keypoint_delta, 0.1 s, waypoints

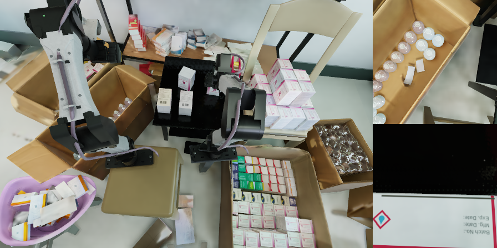R 177 705 551, 7 80 59, 99 1 -13, 59. L -273 475 457, -2 88 47, 100 -2 9, 94. Camera 790, 4 91 41, 100 -4 0

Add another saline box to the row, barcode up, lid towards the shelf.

R490474495556499499473498502 L500500500
